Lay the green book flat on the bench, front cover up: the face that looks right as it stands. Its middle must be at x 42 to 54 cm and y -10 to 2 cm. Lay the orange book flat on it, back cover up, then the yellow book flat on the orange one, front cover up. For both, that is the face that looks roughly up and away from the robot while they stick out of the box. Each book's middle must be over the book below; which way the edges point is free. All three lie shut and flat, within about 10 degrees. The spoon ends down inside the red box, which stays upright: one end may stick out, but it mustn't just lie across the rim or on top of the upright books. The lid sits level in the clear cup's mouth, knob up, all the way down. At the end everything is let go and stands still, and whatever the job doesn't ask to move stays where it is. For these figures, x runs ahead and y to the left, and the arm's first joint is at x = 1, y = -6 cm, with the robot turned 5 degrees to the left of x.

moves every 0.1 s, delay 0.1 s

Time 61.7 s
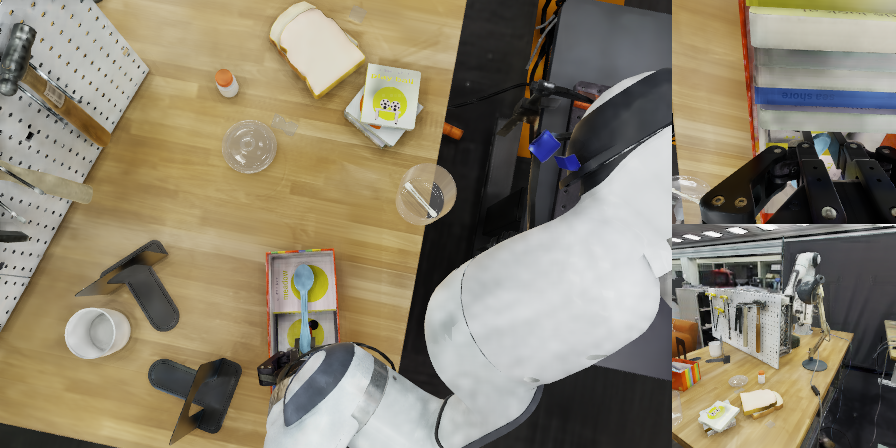C583 R491750236497593536400500490023e568613267

R501500500500500500518
R500500499500500500509
R501500500
R500500500
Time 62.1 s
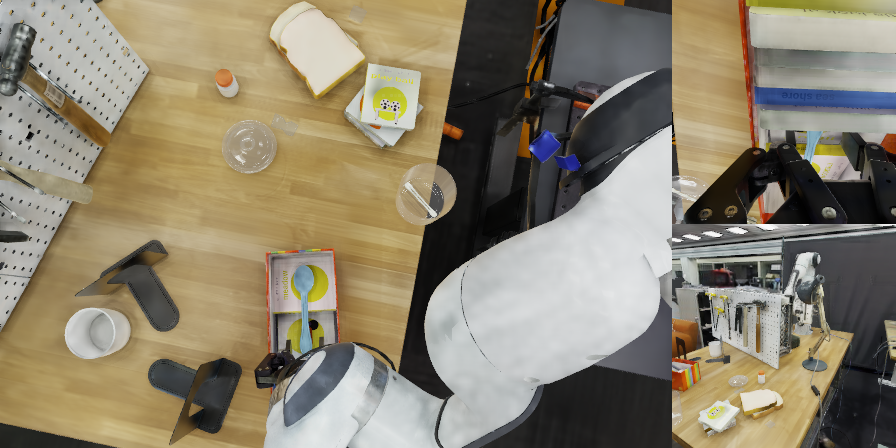C583 R491750235497593536400500490045e568613267

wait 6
R501482497
R501465493
R501448492499499500500
R503436492499498499500
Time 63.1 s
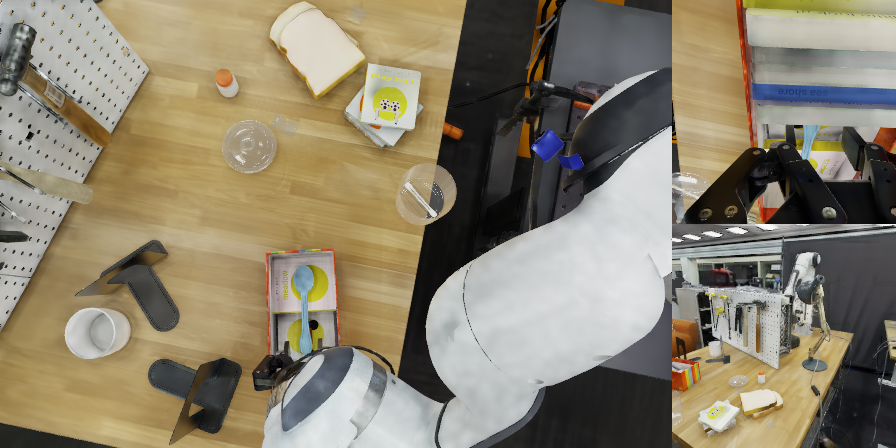C583 R490747235496593536400500490045e569612267

R501445510497492497500
R499459526495486495500
R501477533494486494500
R501491542493484493500
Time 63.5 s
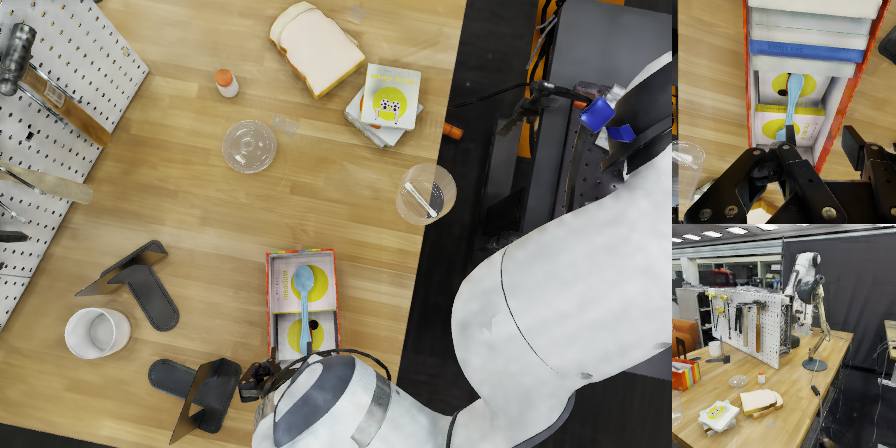C583 R487731236494593536401500483045e573605270

R501498543492482494500
R502500538492483494500
R501499539492482495500
R500498540492480495500
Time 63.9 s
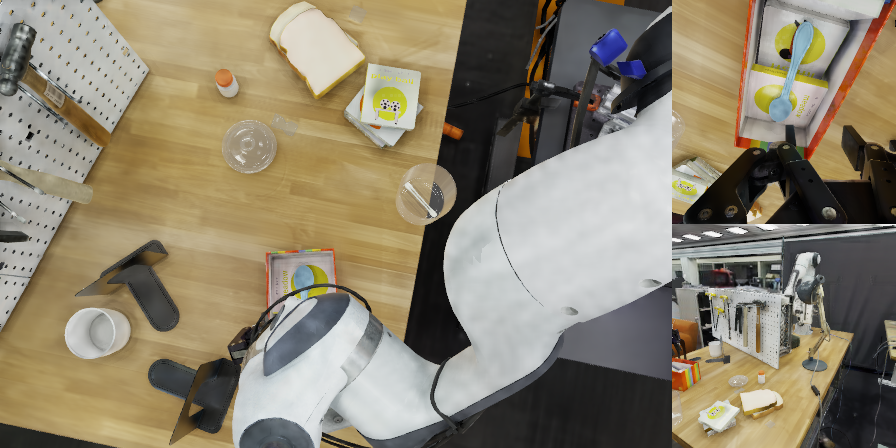C583 R483731249494595532405504469045e573602277

R501497535492481496500
R500497538492481496500
R499496539492480496500
R500496535492482496500
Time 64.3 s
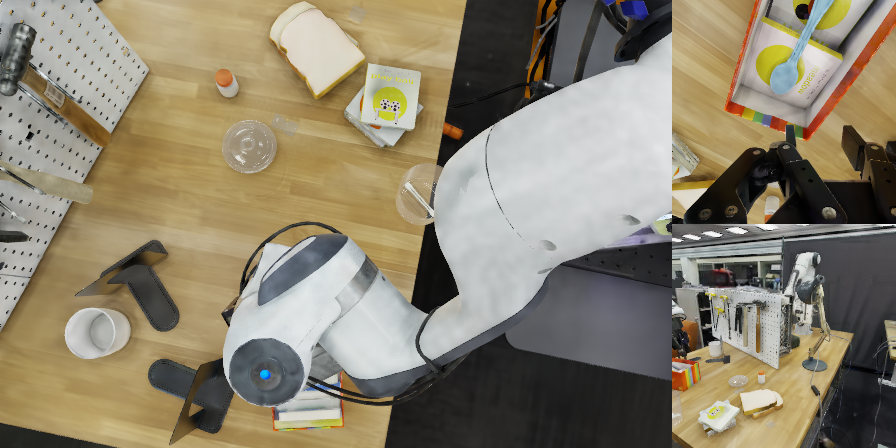C583 R480732261493596526412507453045e572600284

R499496537492481496500
R498497538492481496500
R499496534492482496500
R498497536492482496500
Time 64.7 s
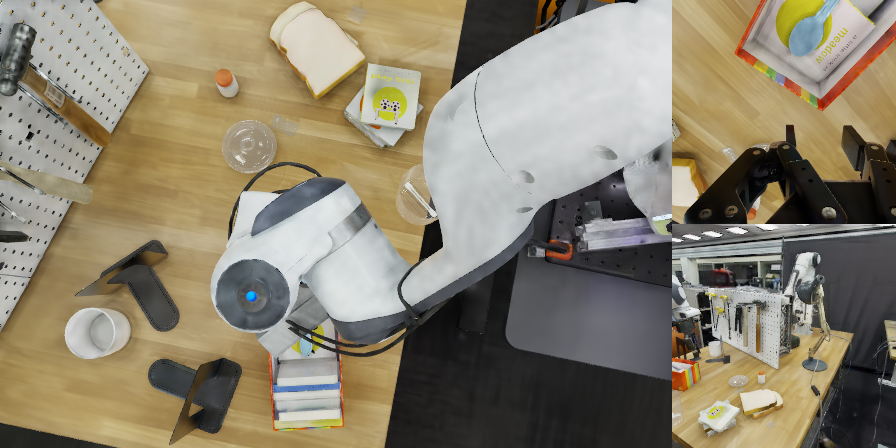C583 R477733273494598521422508438045e572599292

R497497537492481496500
R497498532492482497500
R495500534492482497500
R493502535491481497500
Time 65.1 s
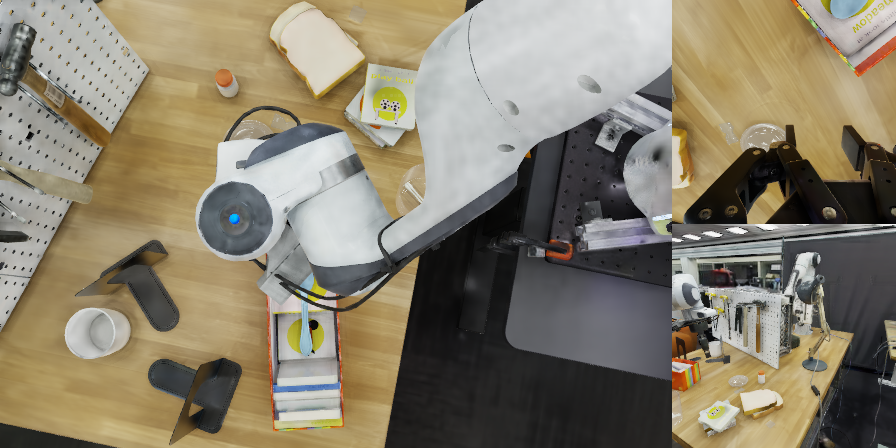C583 R475732286496599516434509425045e571599300

R492503531492482498500
R489504534491482498500
R485504535491481498500
R485504531492482498500
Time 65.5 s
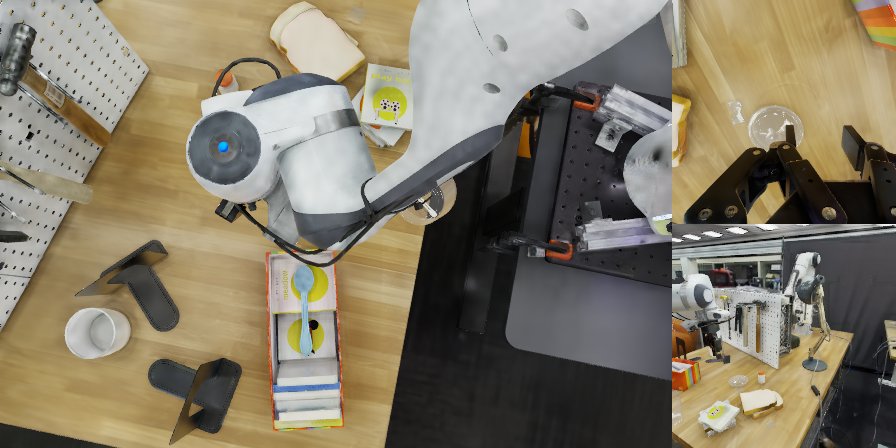C583 R473733298497599510449507415045e571600307

R484511532492483497500
R485517532493484497500
R485522531493485497500
R487532525494489498500
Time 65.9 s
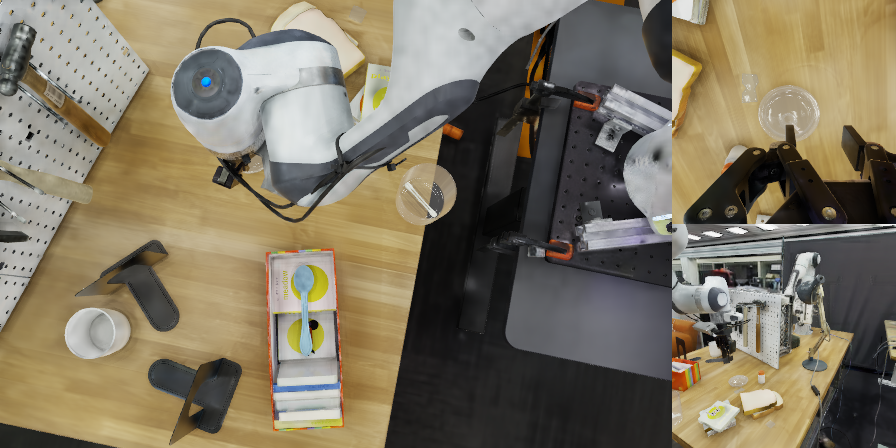C583 R470736309499600505463505407045e569604314

R489538518494493499500
R490539512495496499500
R490533507496497501500
R489528506497498502500
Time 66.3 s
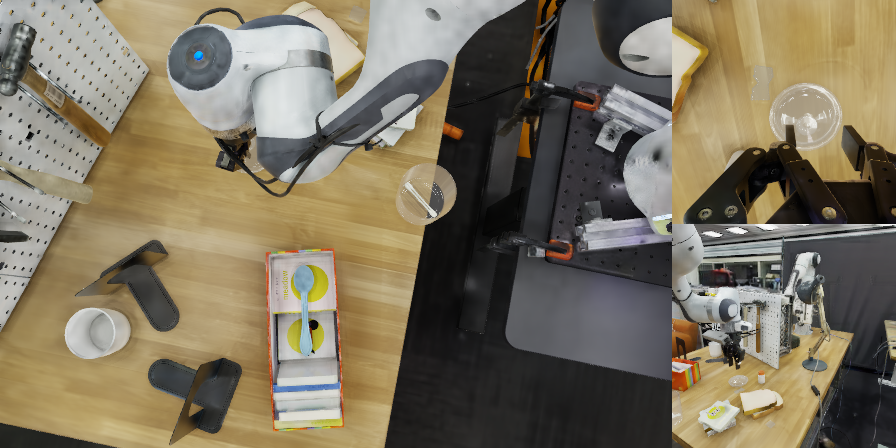C583 R469746315502600502469503405045e564612319

R490523505498498502500
R491519505499498502500
R492516505500498503500
R492514504500498503500
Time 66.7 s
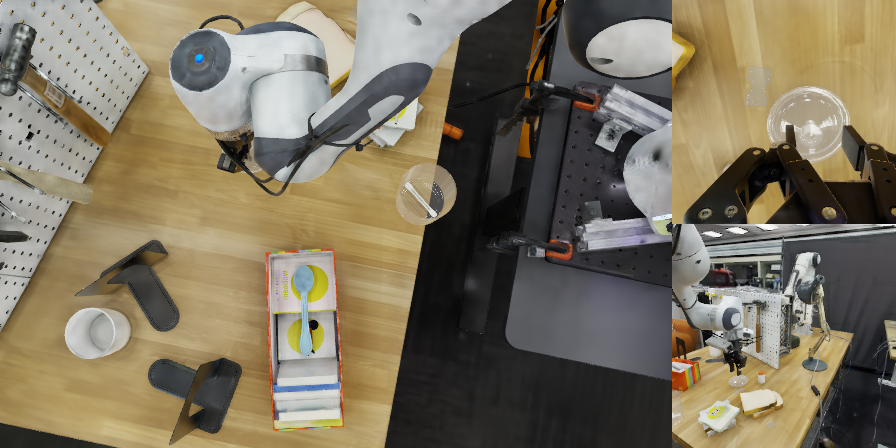C583 R468753316503600500469501405045e562617321

R492512504500498503500
R493511504500498503500
R493511504501498503500
R493511505501497503500
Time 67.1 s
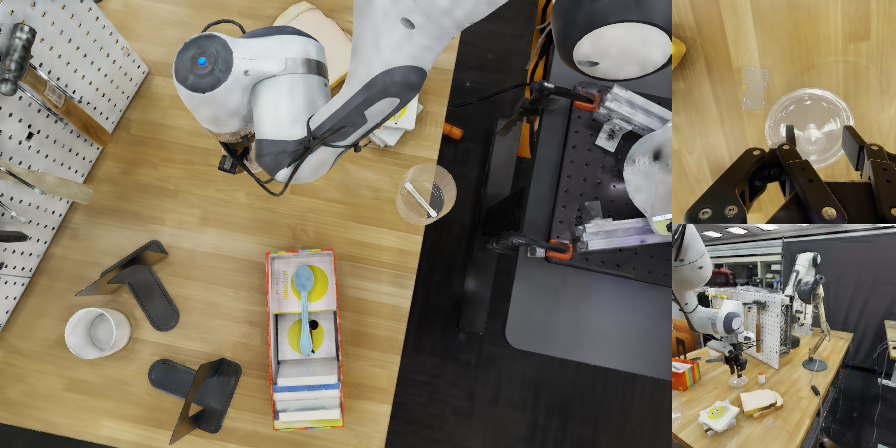C583 R468757316503600499469500405045e560620321

R493508504501498503500
R493505504501498502500
R493502504501498502500
R493501504501498502500
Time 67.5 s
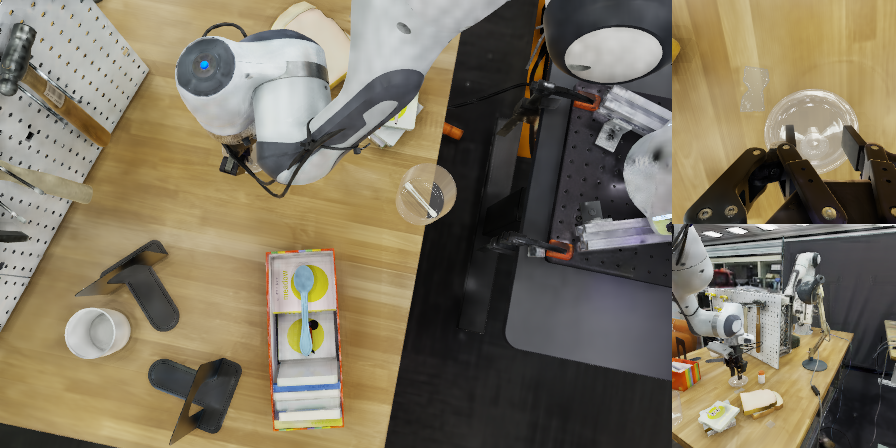C583 R468759316503600500469500405045e560621321

R494501504500498502500
R495501504500498502500
R496501504
R497501502
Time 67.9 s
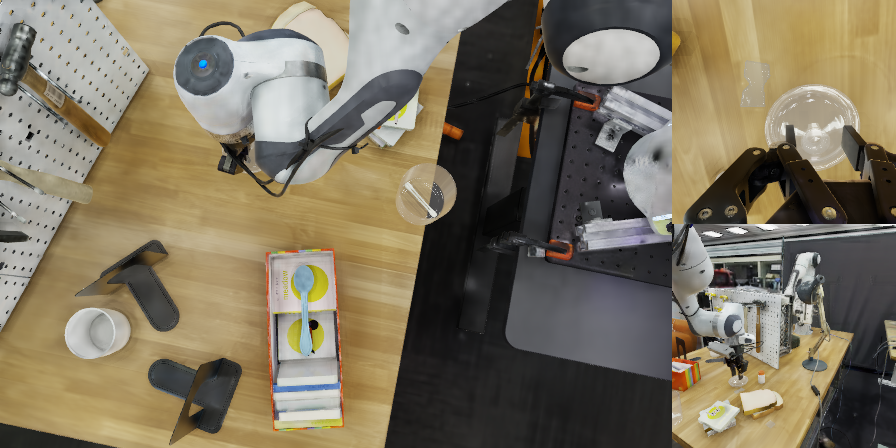C583 R467759317502600500470501405045e559622321

hold
hold
hold
hold
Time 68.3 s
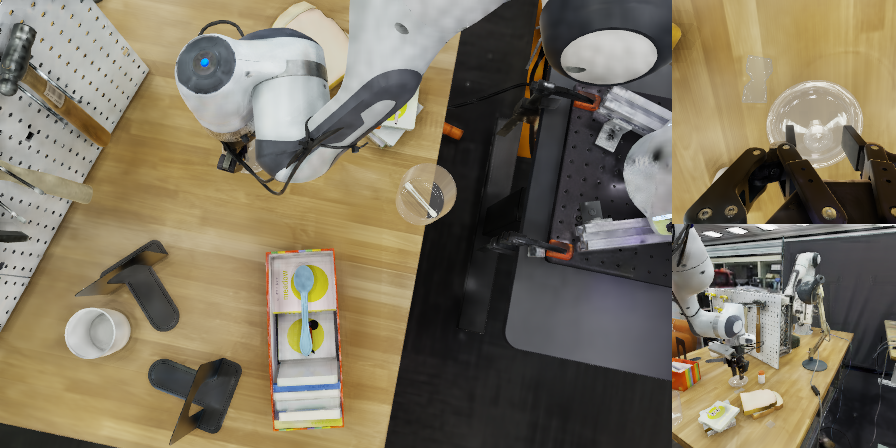C583 R466759317501600500471500404045e559622321

hold
hold
R501500501500500500460
R500501501500500500460
R500501501500500500460
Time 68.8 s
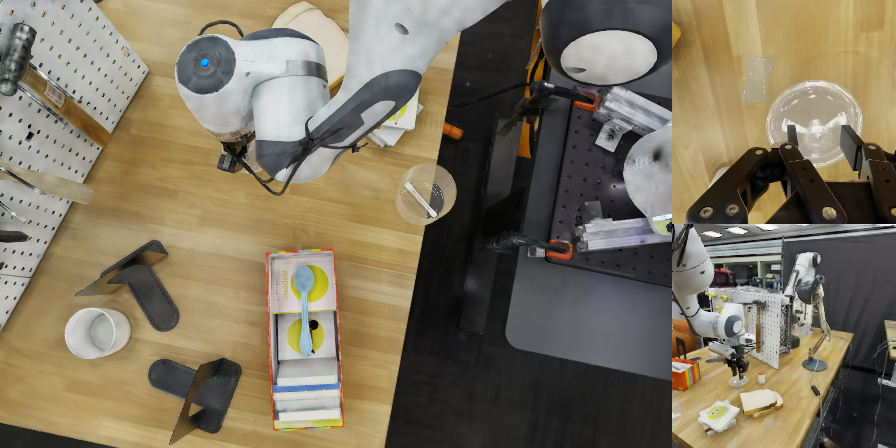C583 R466759317501600500471500404037e559622321

R500501500500500500467
R500501499500500500477
R500501499500500500480
R505479498500503500480
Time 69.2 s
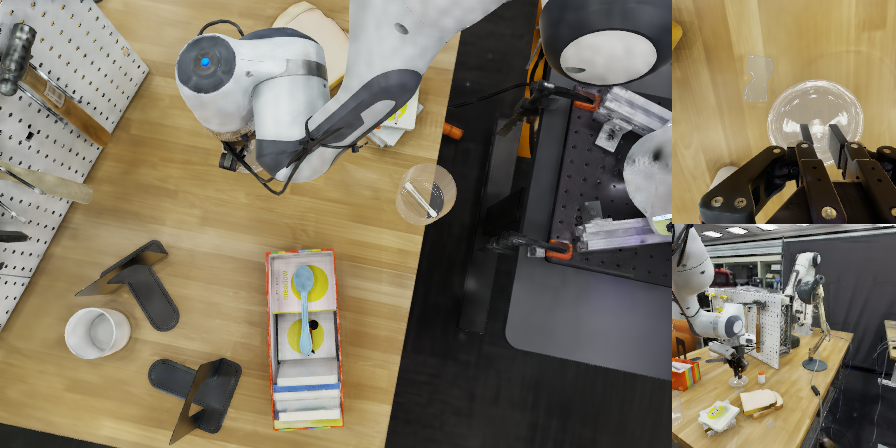C583 R466759317501600500471500404020e559621321

R510457496500505501480
R516436495501507501490
R525421494502508501490
R529436494502507499490
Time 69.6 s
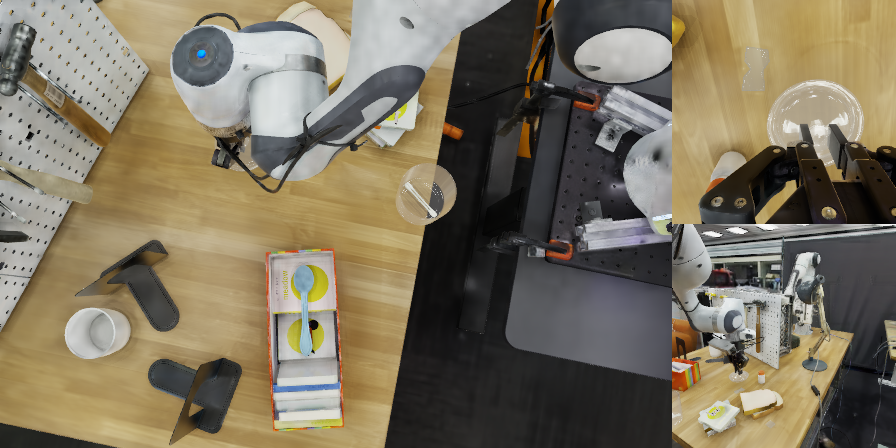C583 R464751317498600500469499405020e562617320

R545443492502510499490
R556449490502513499490
R565463487502515499490
R569472486503515501490
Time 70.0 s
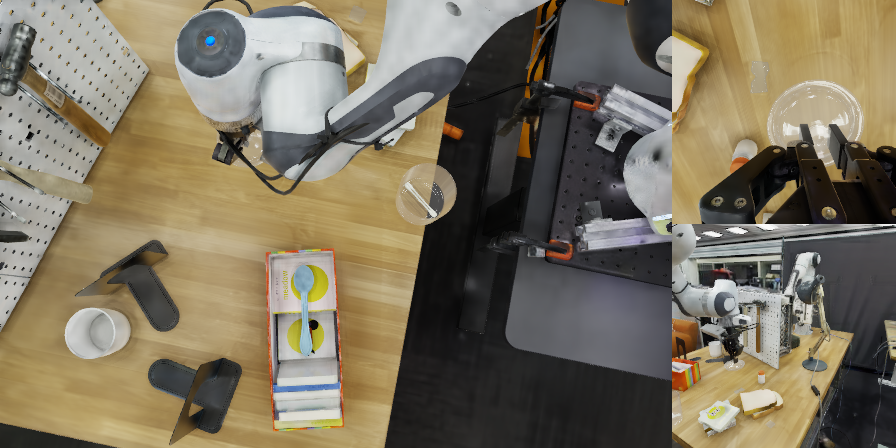C583 R470736314497600501461500408020e570604316

R566481487503514501490
R566487487503515502490
R565490487503515502490
R562491488504514502490
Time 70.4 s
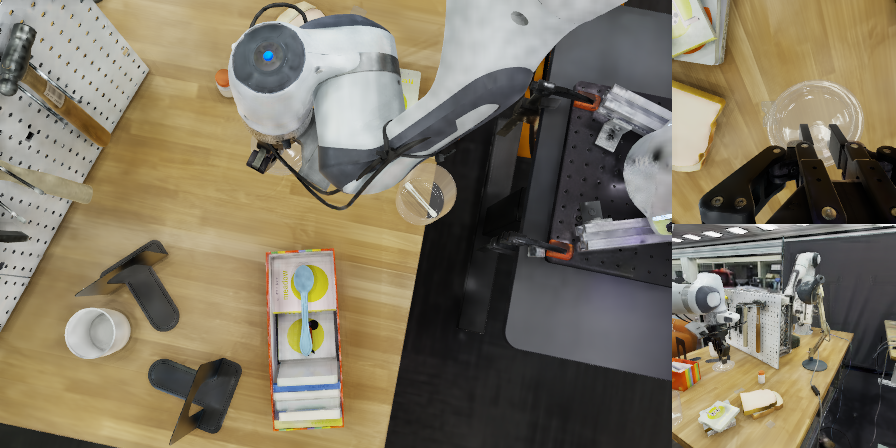C583 R484732310495600503450500413020e579594312

R562491489504514503490
R562490489505514503490
R559490490505513503490
R560490490505514503490
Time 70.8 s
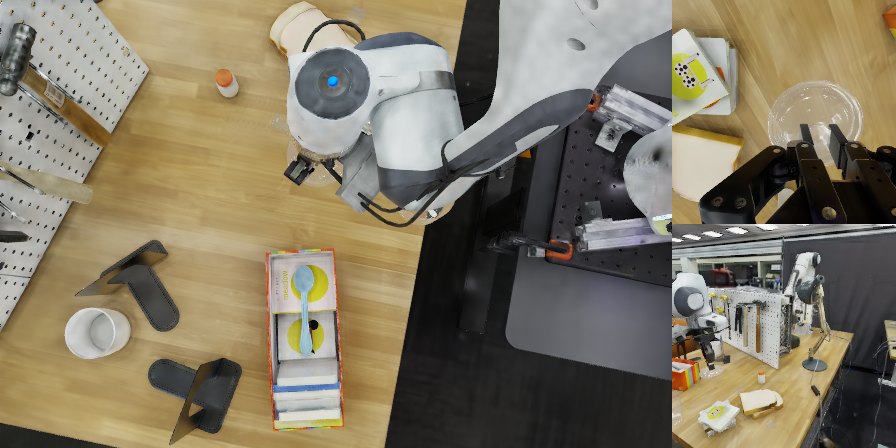C583 R498733306494600505440500420020e586588308

R560490490505514503490
R558490490505513503490
R558490490504513503490
R557490490504513504490
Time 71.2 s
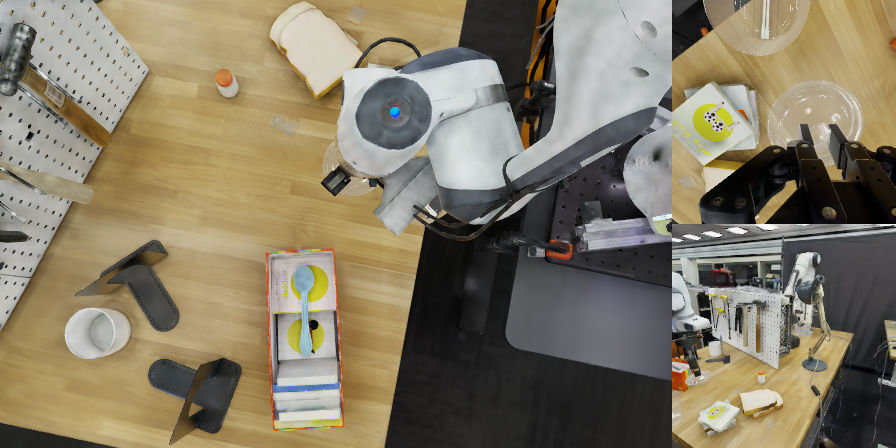C583 R511733302493599509430501428020e593583303

R555490491504512504490
R544490494504510503490
R538491495503508503490
R533491496503508503490
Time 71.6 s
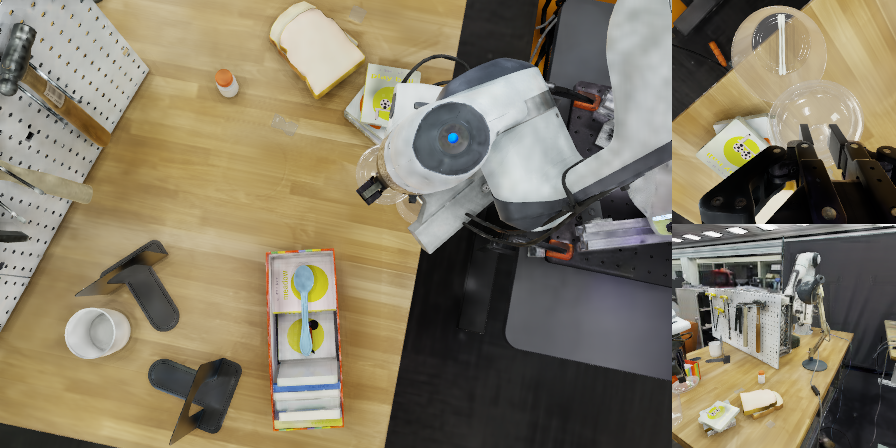C583 R523732299492599512423501436020e600580301

R531492497503507503490
R529493497503506502490
R526493498502505502490
R523493498502505502490
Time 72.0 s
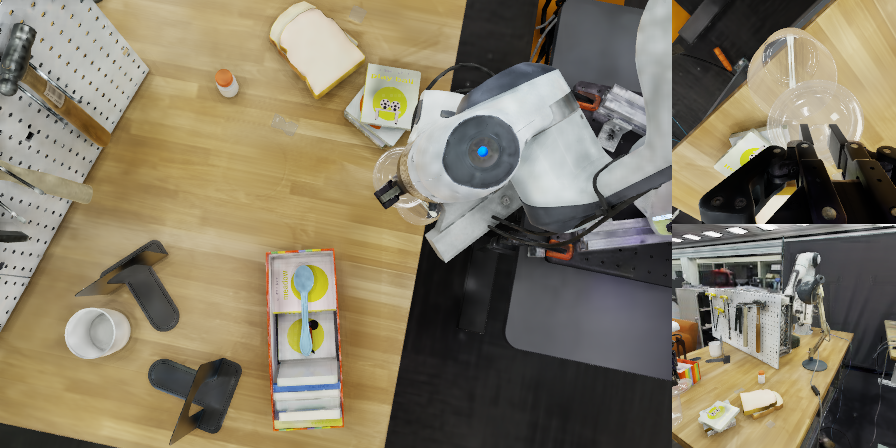C583 R529732298491599513420501440020e604579299

R521494499502504502490
R521494499502504502490
R520494499502504502490
R519494499503503502490
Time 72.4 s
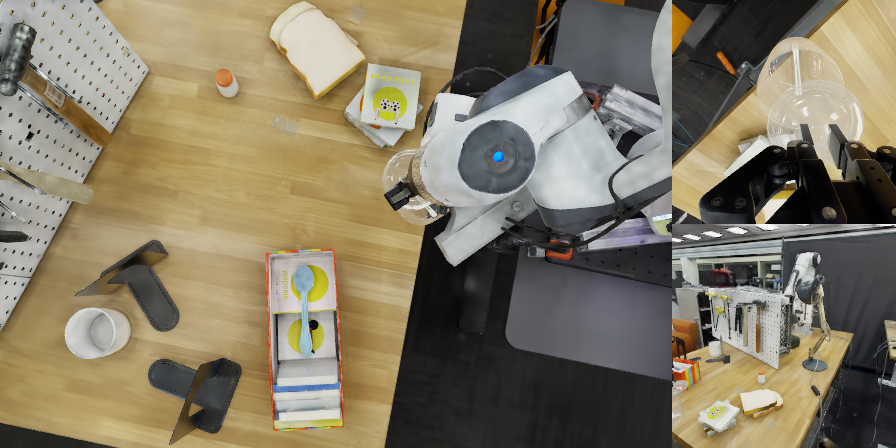C583 R532732297491599514418501443020e606578299

R516494500503503502490
R513494500502502502490
R511494501
R510494501
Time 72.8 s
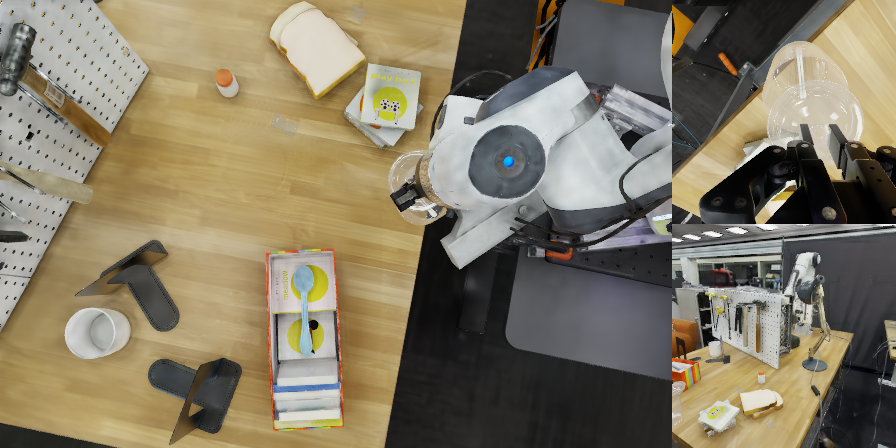C583 R534732296491599514417500444020e608577298

R510494501
R510495501
R509495501
R507496500
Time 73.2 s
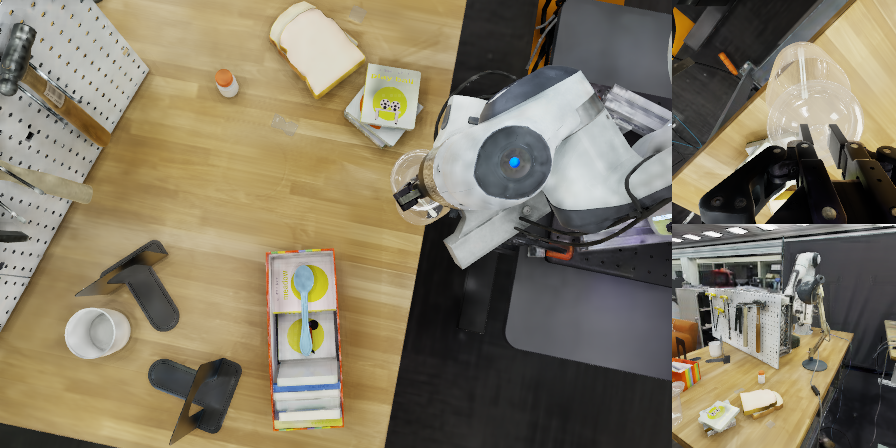C583 R535731297491598515416500445020e609577298

R504497500
hold
hold
R498501501
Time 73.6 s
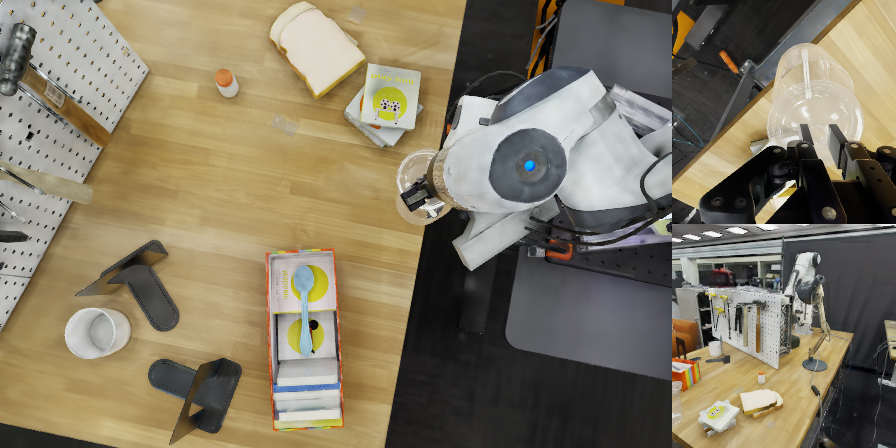C583 R537730296489598516416500445020e612576298

R498502501
R498502501
R498502501
R498502501
R498502501
R498502501
R498502500
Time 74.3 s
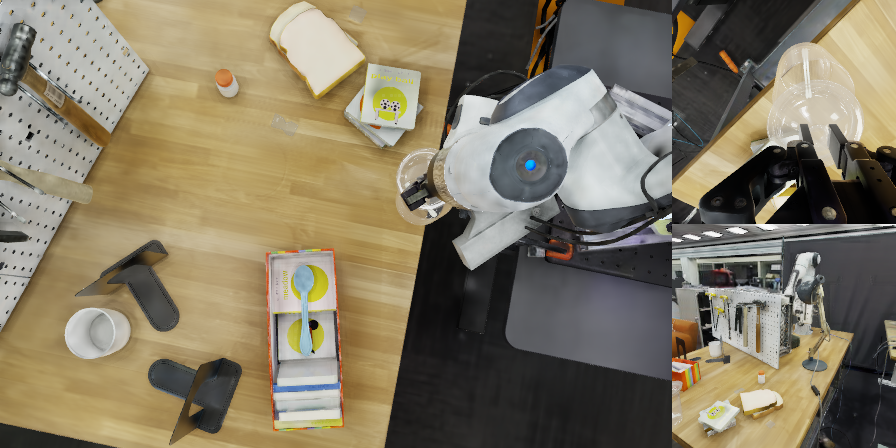C583 R537730297489598516416500446020e612576298

R498502500
R498502500
R499502500
hold
hold
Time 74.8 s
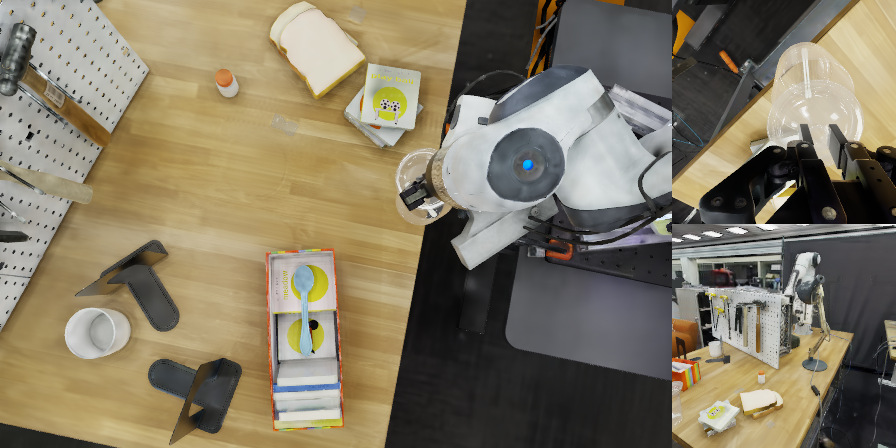C583 R537730297490598516416500445020e612576298

hold
hold
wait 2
R502507497
R503513495
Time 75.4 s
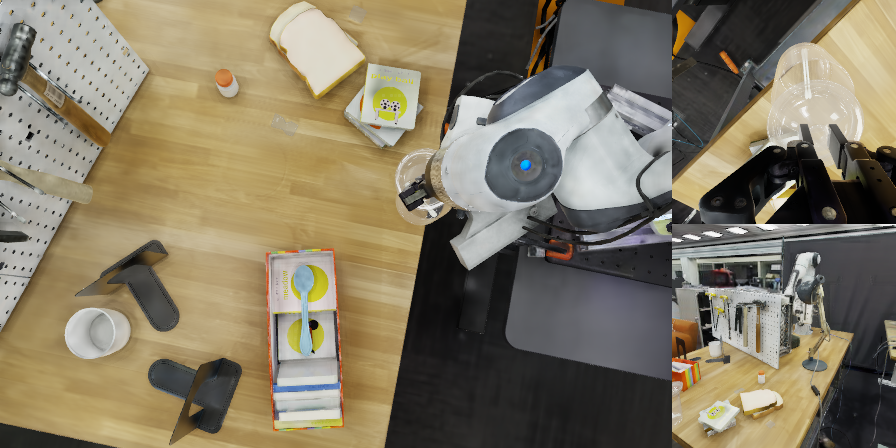C583 R537731297490598516416500445020e611577298

R503514494
R503513490
R503509487
R503506487
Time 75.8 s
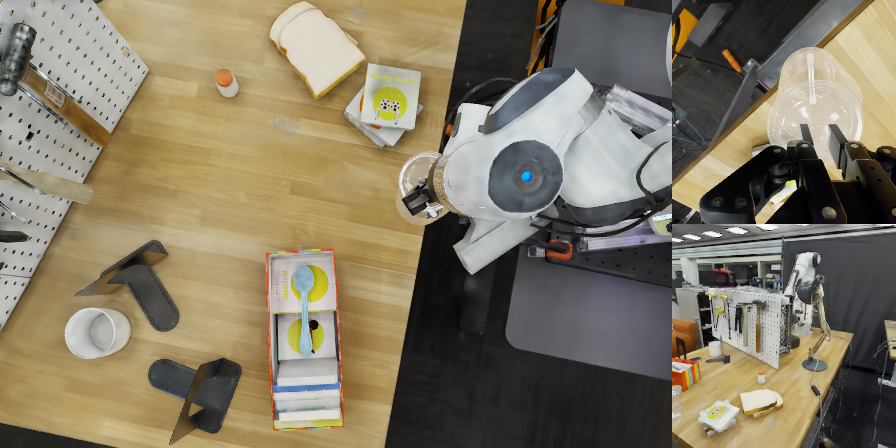C583 R538734296491598517417502445020e608577299

R502506489494501498490
R500508491490501496490
R499509494487500494490
R499510498486499493490
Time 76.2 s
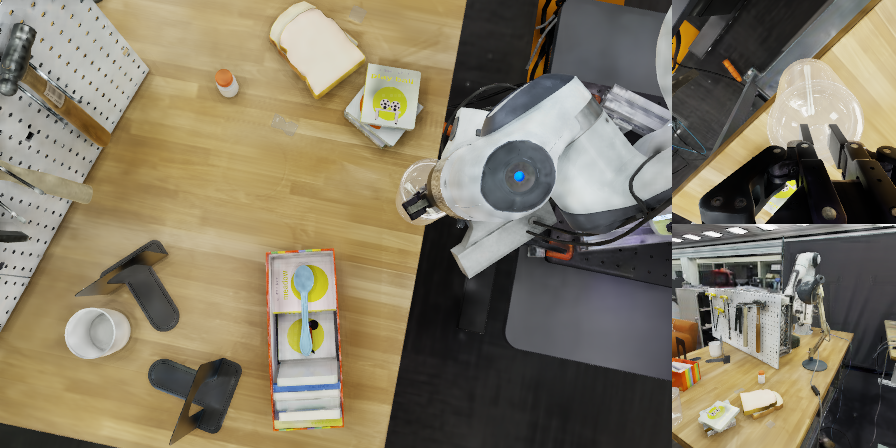C583 R539736294494599513416502446020e606578299

R498509501487499494490
R498507501491498496490
R498505500495498498490
R500503499497499499490
